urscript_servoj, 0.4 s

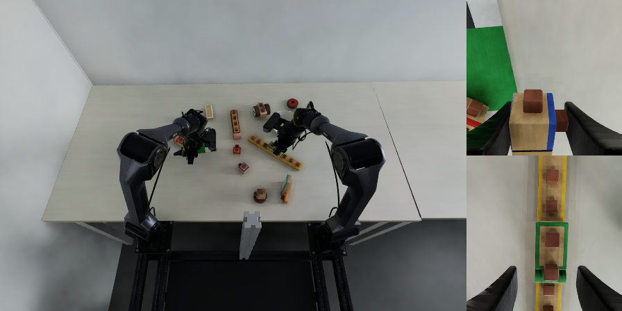R joints 20 106 -65 15 45 -49, 347 -159 83, 12 19 -97, 83 -56 -1, 49. L joints -27 111 -68 14 58 54, 319 202 62, -1 24 -97, -100 -4 -1, 42. Camera -170 16 934, 48 1 -88, 2 -100 0
servoj([0.3412, 1.8478, -1.1393, 0.2557, 0.7770, -0.8573]) # right
rq_move(131) # right
servoj([-0.4665, 1.9308, -1.1912, 0.2372, 1.0203, 0.9375]) # left
rq_move(147) # left

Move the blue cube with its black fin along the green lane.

rq_move(129) # right
servoj([-0.4564, 1.9659, -1.0661, 0.2214, 0.9167, 0.7076]) # left
rq_move(255) # left
